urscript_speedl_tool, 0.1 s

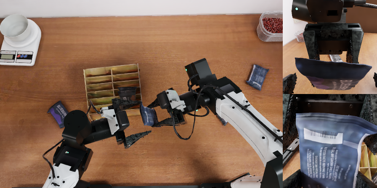R 20 686 202, -91 31 -27, -29 -4 95, 50. L -7 662 192, 95 6 30, 29 4 -96, 83. Camera 901, -2 93 37, 100 2 0

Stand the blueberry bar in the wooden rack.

speedl(in_tool([0.000, 0.000, 0.000, 0.00, 0.00, 0.00]), a=5) # right
rq_move(128) # right
speedl(in_tool([0.000, 0.000, 0.000, 0.00, 0.00, 0.00]), a=5) # left
rq_move(13) # left
